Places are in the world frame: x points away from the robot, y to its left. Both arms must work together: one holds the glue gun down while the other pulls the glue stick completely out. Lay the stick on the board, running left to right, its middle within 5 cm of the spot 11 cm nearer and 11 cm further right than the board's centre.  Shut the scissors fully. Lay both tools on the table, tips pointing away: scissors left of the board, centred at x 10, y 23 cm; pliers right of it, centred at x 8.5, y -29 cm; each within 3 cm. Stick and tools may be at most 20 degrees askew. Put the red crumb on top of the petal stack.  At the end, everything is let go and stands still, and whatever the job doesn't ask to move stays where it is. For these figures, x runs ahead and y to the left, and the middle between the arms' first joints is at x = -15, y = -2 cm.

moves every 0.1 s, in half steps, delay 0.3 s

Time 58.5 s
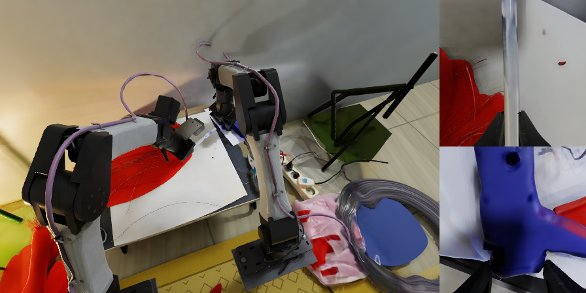C553 R505668400505600504577499436040 L475661366532587536575499434010

R501504498500502500524 L503502488500506500491
R501504498500502500524 L503502477500510500491
R501504498500502500521 L506504453498522499491
R501492503 L511502435499530497491
R500486506 L517498419500542496491
R500486506 L523498410500548496491
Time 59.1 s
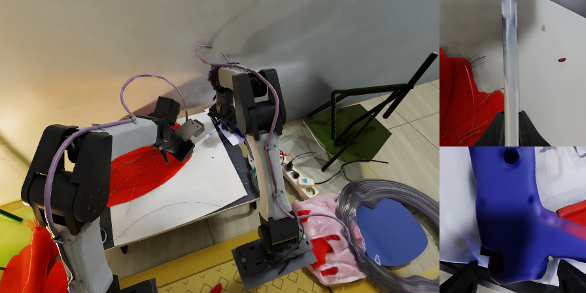C553 R505670400505600504577499436062 L474662364532588535574500432010

R498486506 L523496432500538496491
R500486506 L525500426498540495491
R500488504 L525502415498544495491
R502492501 L524506423495538496491
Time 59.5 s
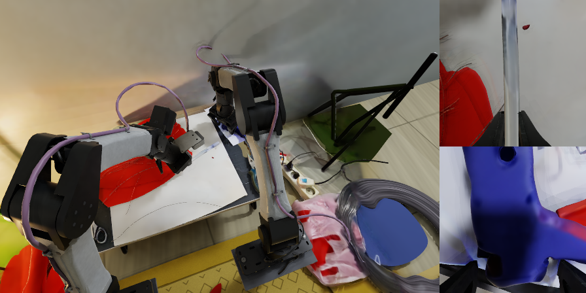C553 R505671399505600504576499435062 L474662354537588530562501421010

R501494498 L524506430493538495491
R501496498 L525508437494538493491
R501478498 L521524437493532495491
R500460500 L520534439491524494491
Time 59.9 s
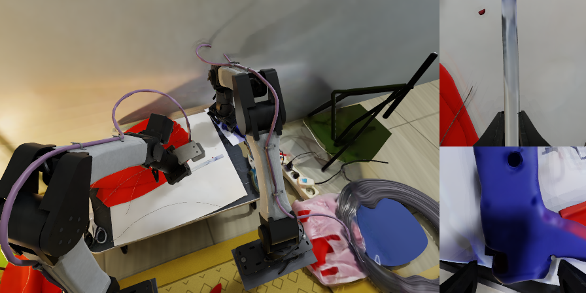C553 R505670400504600505576500435062 L475662345541588525548502412010

R500438500 L520532456494516493491
R500422500 L519524473497510492491
R496424483500502500500 L519518486499508493491
R494430465499506502500 L518520488496506494491
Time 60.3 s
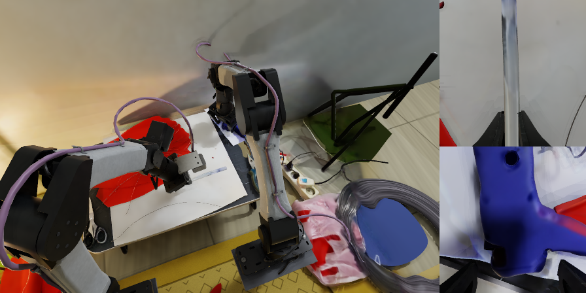C553 R505668400505600504576499435062 L476666338543588518537501407010

R485454436497512503500 L517518483494506493491
R474474419499518504500 L516520481491506494491
R471492422499516504500 L516520476489506496491
R467502431501518507500 L516520476489506496491
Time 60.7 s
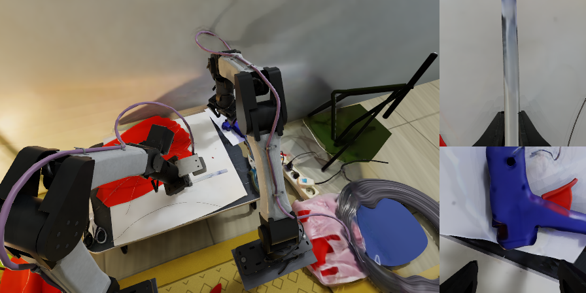C553 R505659399505600504575499434062 L476667338544588520536504407010

R465504437503522508500 L516520476489506496491
R467506433505522509500 L514520475489504496491
R464500438505522509478 L511516478491504496520
R466500450507520509478 L508508486493502497520
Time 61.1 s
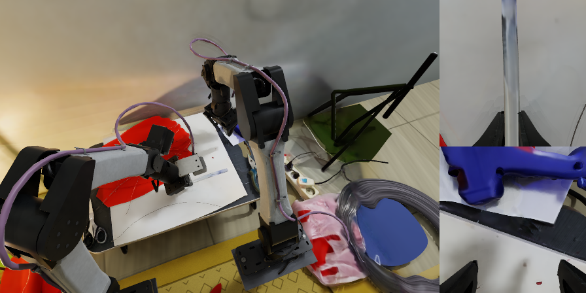C553 R501659385505600499570495428062 L476667338544587520535504407010

R471498460507518509488 L505502493497500497516
R477500465506516507500
R480500470504512506500
R484498481504508506500
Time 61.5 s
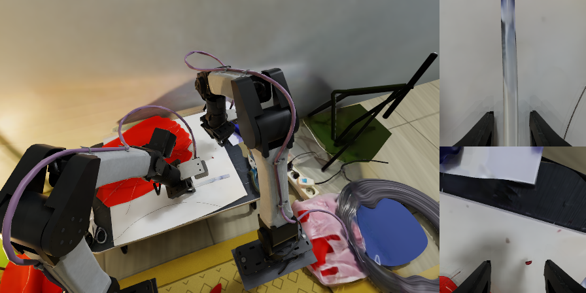C553 R497660374504600498563496422041 L478669336546587516534500406028

R487498484504506506477
R490496483504506506477
R488496480504506506488
R487496478504504506500
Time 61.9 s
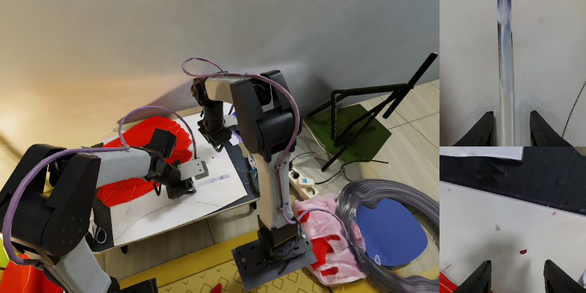C553 R495661370503600498558497419035 L478669336547587516533499406028

R487496480503504503500
R488498480
R491496486
R494496489
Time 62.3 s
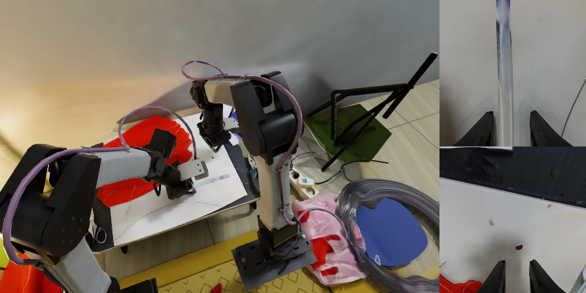C553 R494661368502600498556497417018 L478669335547587515533499406028

R497494492
R496494494
R496494494
R496494494
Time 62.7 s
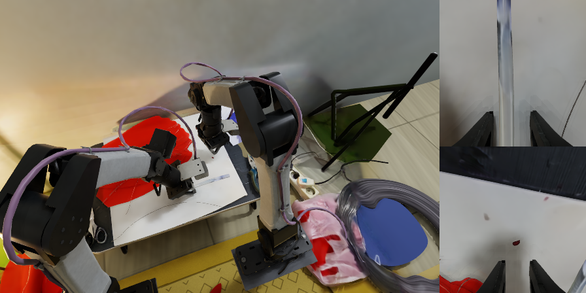C553 R494662367502600498555497416018 L478669335547587516534499406028

R496496494
R497498497
hold
hold
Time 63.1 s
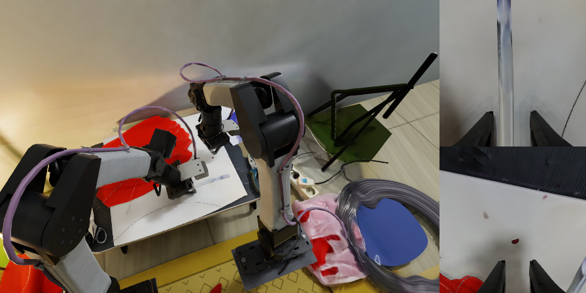C553 R493661366502600499555498416018 L478669335547587516534499406028

hold
hold
L499480502
L499460502
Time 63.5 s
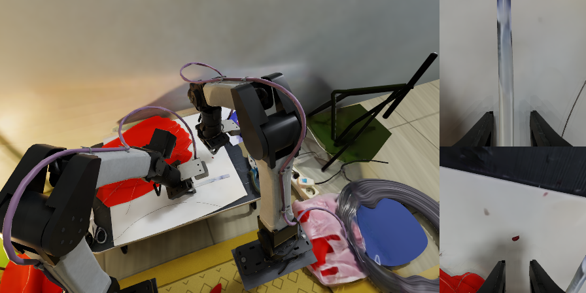C553 R493661366501600499555499417018 L478669335547587516534499406028

L494432500
L490406503
L491424505
L467442491499494502500
L441460476495488502500
L441470476495486502500
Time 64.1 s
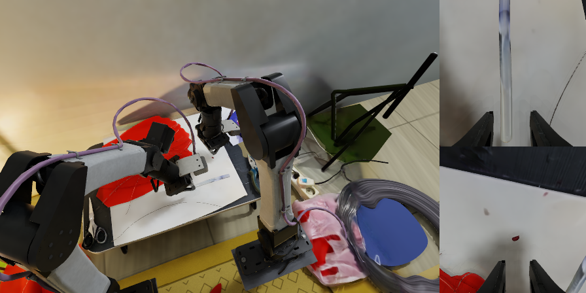C553 R493661366501600499555499417018 L478661335547587517534500406028

R500510500 L432472471497486501500
R500522500 L429480467497486503500
R498530499 L416482462495484502500
R497526501 L438484471497488501500
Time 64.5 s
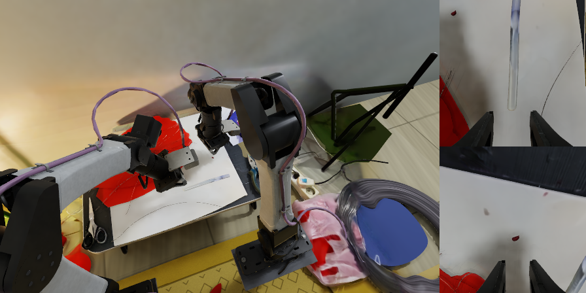C553 R493661366501600499555499417018 L472653334546586520540500408028

R497530503 L439482469498490499500
R497536503 L436482466496490499500
R497544501 L420478464496486499500
R498540499 L444482469496490499500
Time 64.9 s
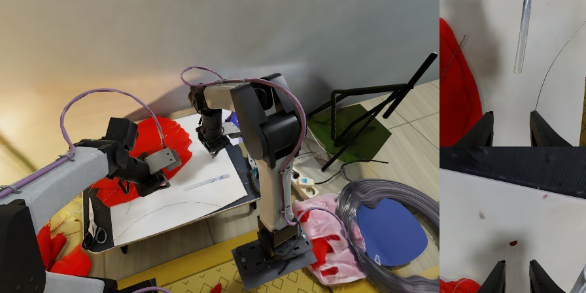C553 R493663365500600500555500417018 L460650330543587524549500413028

R498530499 L448484464496492499500
R497520501 L442484462497492497500
R497518501 L424480459497486497500
R498518499 L447482466497492497500
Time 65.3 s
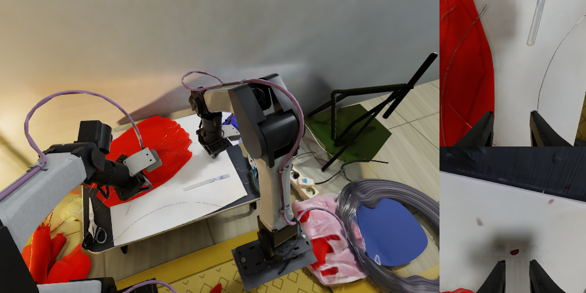C553 R493667365500600500555500417018 L449647327540587529557501418028

R499518497 L454480464497494497500
R499514497 L448478464498494495500
R501508498 L430470465500488496500
L448472475501492498500
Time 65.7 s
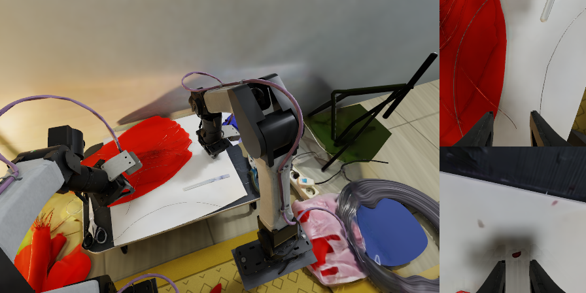C553 R493668366500600500555500417018 L438645323537588532565501424028

R499504502 L459470479503496497500
R500506500 L464470481503498497500
R500506500 L460470482503496497500
R500506500 L467472485503498497500
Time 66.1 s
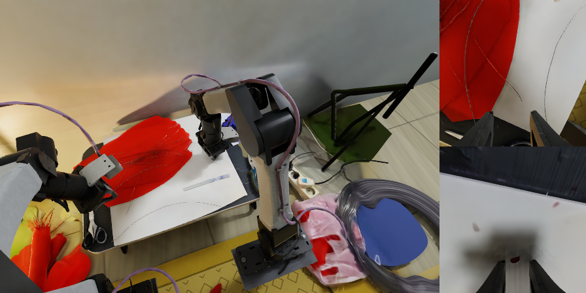C553 R493669365501600499555499417018 L428643318534588533571499430028

R501506498 L477478487503498497500
R501506498 L485482490
R503508497 L488482493
R503508497 L487482495501500496500
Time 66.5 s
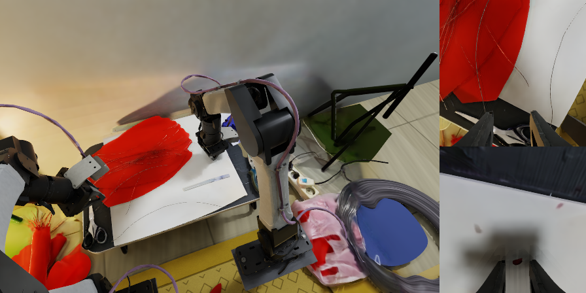C553 R493669366500600500555500417018 L421641316532588536574500433028

R503508497 L485482494
R501508496 L485484494501498496500
R501510496 L485486494
R501508496 L489486496
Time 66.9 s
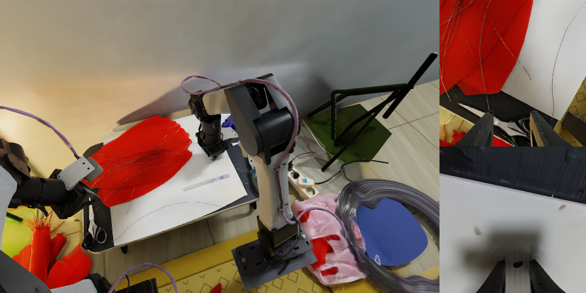C553 R493670366500600500555500417018 L419640314531588536575501434028

R503508497 L494486498
R503508497 L498488499
R501508496 L500490500500500494500
R501508496 L500490500502500494500
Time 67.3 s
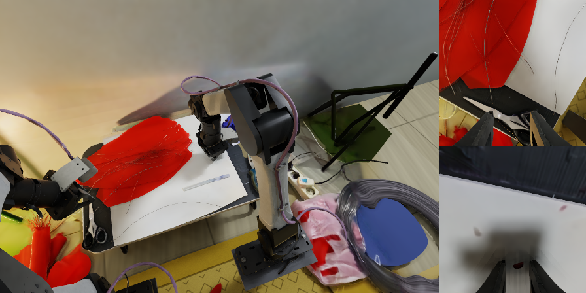C553 R493670366500600500555500417018 L416639314530588537576501435028

R503508497 L500490500
R503508497 L500490500
R501508496 L502494501
R501508496
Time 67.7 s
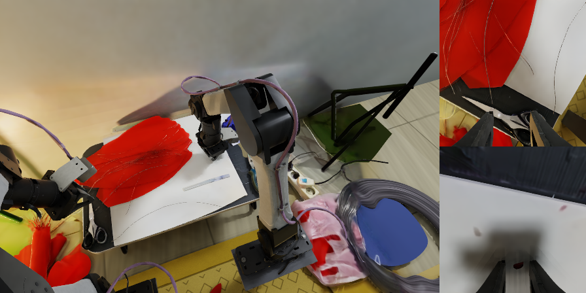C553 R493670366500600500555500417018 L416638313531588537576500435028

R503508497
R503508497
R501508496
R501508496
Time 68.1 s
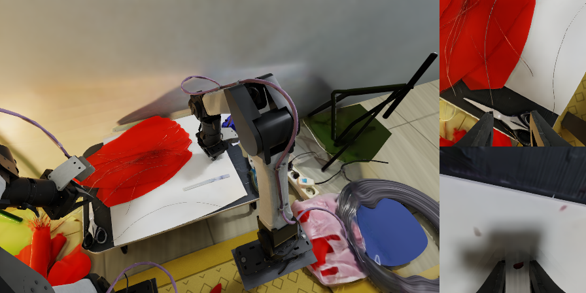C553 R493670366500600500555500417018 L416637314533587538576500435029

R501508496
R503508497500500500482
R503508497500500500482
R501508496498500499495
R501508496498500499495
R503508497498500499495
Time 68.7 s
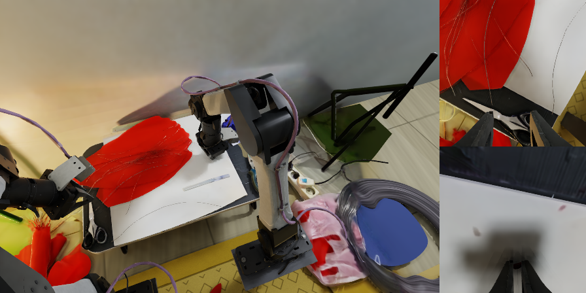C553 R493670366500600500555500417006 L416637314533587538576500435029

R501502496
R501496496
R501488496
R503482497
R503464497
R501448496
R501448498
R499454504
R499460504
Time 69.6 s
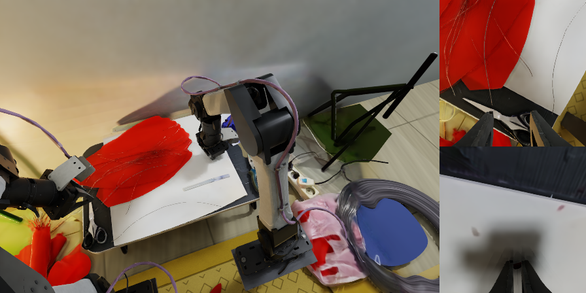C553 R493670365501600499555499417006 L416637314533587538576500435029

R499462504
R497462507505500504495
R497462507507500505495
R496466509507500505495
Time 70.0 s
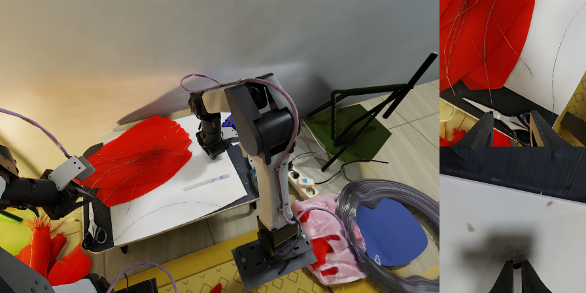C553 R493669365502600497555496417006 L416637314533587538576500435029

R498476506
R499490504
hold
R503504499
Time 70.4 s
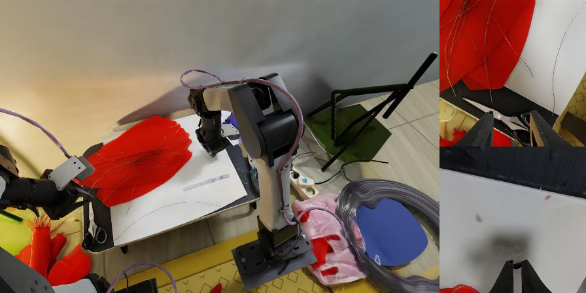C553 R493665365500600499555499417006 L416637314533587538576500435029

hold
hold
hold
hold
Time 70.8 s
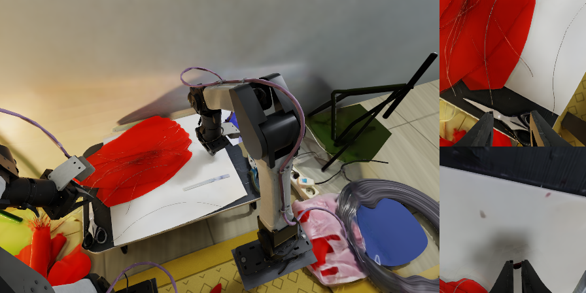C553 R493664365500600500555500417006 L416637314533587538576500435029

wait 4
R484502496
R470502490
R444500484
R423498478
R431500483
R434506478497506497495
R436508472493508495495
R426508470493508495495
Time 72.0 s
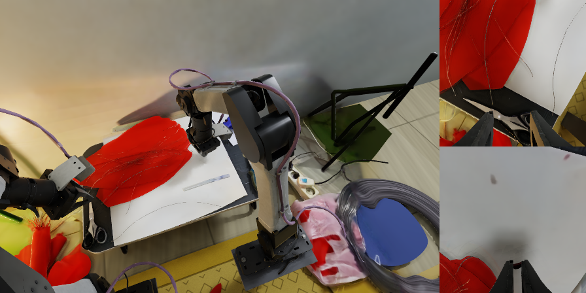C553 R484662363499600502558502418006 L416637314533587538576500435029

R420506468495506496495
R421506466495508496495
R425506466494508493495
R429508467494508493495
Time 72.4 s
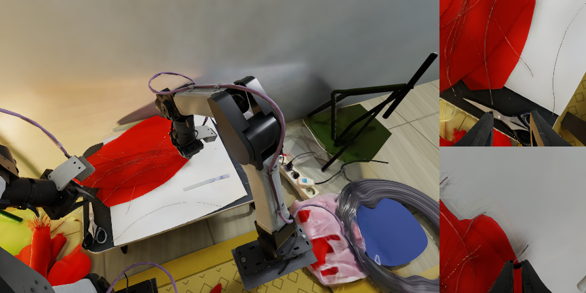C553 R471662360498600502558503418006 L416637314533587538576500435029

R439512469494508493495
R451512472494508493495
R467514476495508491495
R475520481495506491495
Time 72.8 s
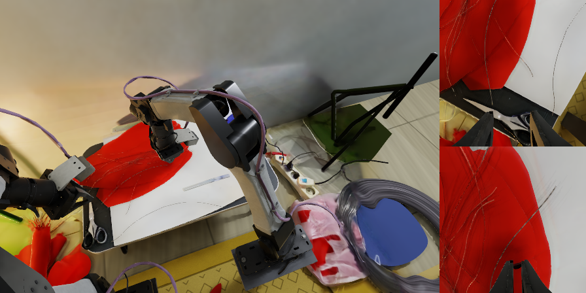C553 R457661356497600502558503418006 L416637314533587538576500435029

R483526484495506491495
R488530487495504491495
R490530487496504494495
R493528491496502494495
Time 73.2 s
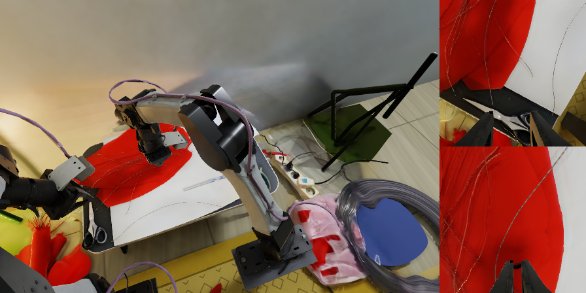C553 R450661353497600501556503417006 L416637314533587538576500435029

R496530494
R498528495
R497530497
R498530495
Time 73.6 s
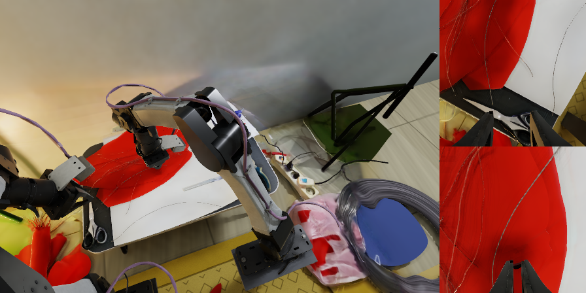C553 R449664352499600500556501417006 L416637314533587538576500435029

R499530493
R501530492498502495495
R504528491496502494495
R504528491496502494495
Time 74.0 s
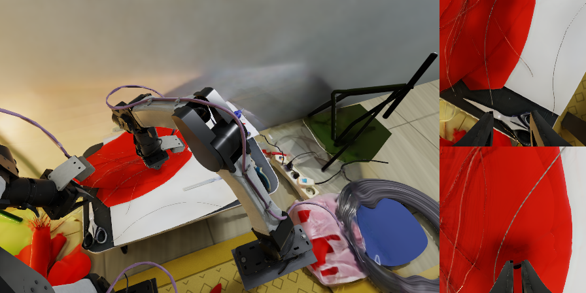C553 R448665352498600501556502417006 L416637314533587538576500435029

R506526491496502494516
R504526491496500494516
R506522491496500494512
R503514493
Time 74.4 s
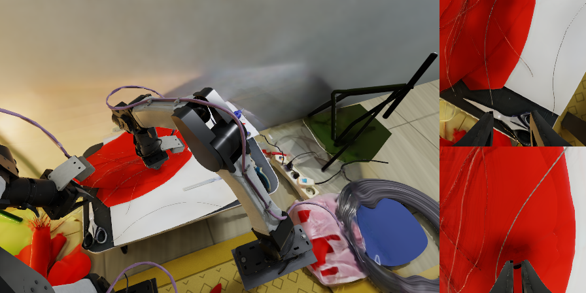C553 R448665352498600501555502417007 L416637314533587538576500435029

R501504496
hold
hold
hold
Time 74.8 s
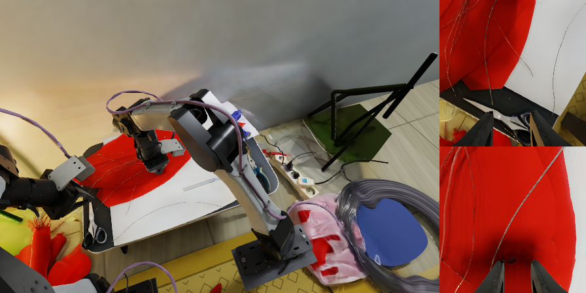C553 R448668351500600499555499417020 L416637314533587538576500435029

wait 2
R502490501
R502480501
R503458499
R502438501
R513404501506500496509
R524378499510500491509
R548358493517500483519
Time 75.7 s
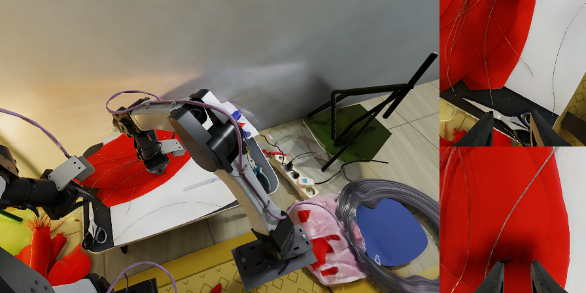C553 R449667351502600498555497417020 L416637314533587538576500435029

R566346490522500477514
R571364490523500475514
R567388494520500476507
R552428499514502482500
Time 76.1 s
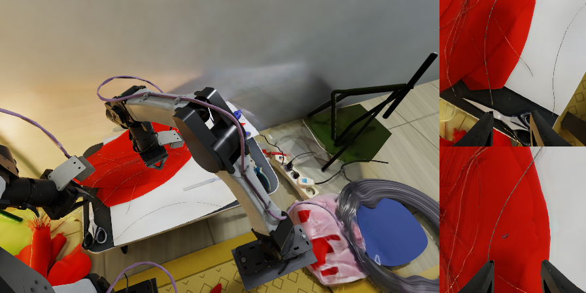C553 R451655350507600501555497417039 L416637314533587538576500435029

R538452502511502489500
R524462505509502495500
R515464506509500499500
R510464506508500501500
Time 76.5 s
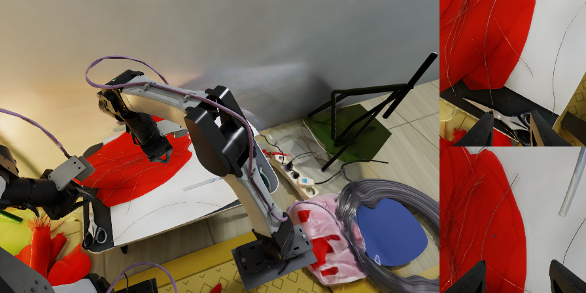C553 R458643348517598507555496417049 L416637314533587538576500435029

R510466506508500501500
R506468507507500503500
R504474506507500503500
R501486503
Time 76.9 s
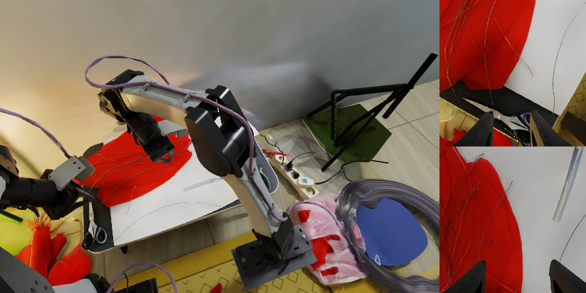C553 R459642348519598507555496417049 L416637314533587538576500435029

R501498503
R500506500
R498506499
R498506499
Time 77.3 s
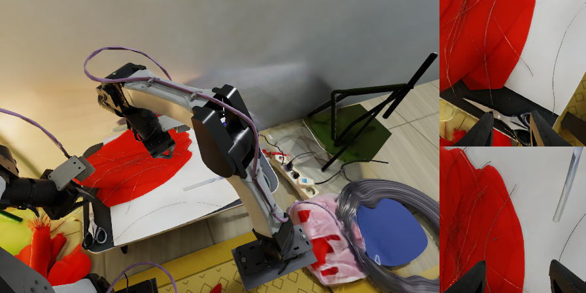C553 R460638349518598511555500416049 L416637314533587538576500435029

R498506499
R498506499
R498506499
R498506499
R498506499
R498506499
R498506499
R500504500
R500504500
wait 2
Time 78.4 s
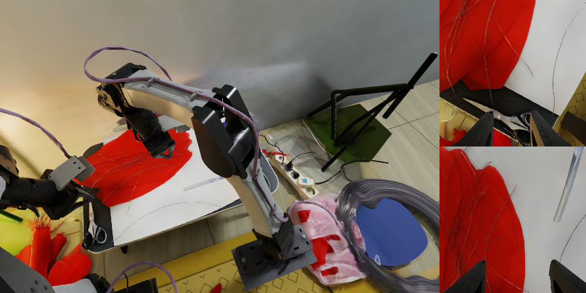C553 R460638349518598511555500416049 L416637314533587538576500435029

hold
hold
hold
hold
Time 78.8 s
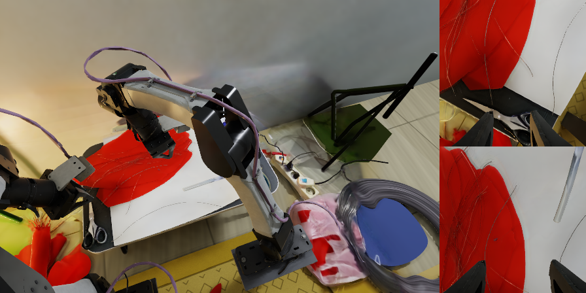C553 R460638349518598511555500416049 L416637314533587538576500435029

hold
hold
hold
hold
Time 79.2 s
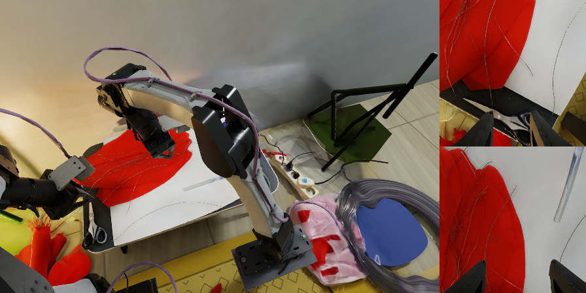C553 R460638349518598511555500416049 L416637314533587538576500435029

done
